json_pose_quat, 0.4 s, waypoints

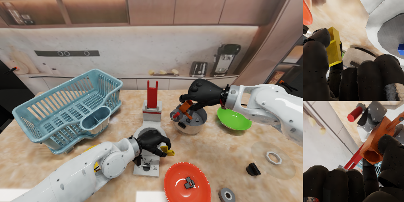R 525 -147 231, 9 37 -92, -66 -67 -33, 26, tips -4 -134 185, -6 -164 184, -10 -141 106, 3 -138 95, 18 -131 88. L 391 -71 85, -42 -79 -44, 91 -37 -21, 12, tips 1 143 177, 1 165 174, -14 141 92, 4 140 85, 17 139 82. Camera 170 -9 615, 70 1 -71, 1 -100 0
{"right": {"position": [0.525, -0.147, 0.231], "rotation": [0.193, -0.914, 0.357, 0.026], "gripper": 0.026, "thumb": [-0.004, -0.134, 0.185], "index": [-0.006, -0.164, 0.184], "middle": [-0.010, -0.141, 0.106], "ring": [0.003, -0.138, 0.095], "little": [0.018, -0.131, 0.088]}, "left": {"position": [0.391, -0.071, 0.085], "rotation": [0.219, 0.671, 0.519, -0.482], "gripper": 0.012, "thumb": [0.001, 0.143, 0.177], "index": [0.001, 0.165, 0.174], "middle": [-0.014, 0.141, 0.092], "ring": [0.004, 0.140, 0.085], "little": [0.017, 0.139, 0.082]}}

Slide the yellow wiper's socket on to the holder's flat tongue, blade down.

{"right": {"position": [0.441, -0.078, 0.232], "rotation": [0.397, -0.846, 0.355, 0.028], "gripper": 0.007, "thumb": [-0.005, -0.134, 0.185]}, "left": {"position": [0.356, -0.026, 0.099], "rotation": [0.275, 0.535, 0.476, -0.642], "gripper": 0.000}}
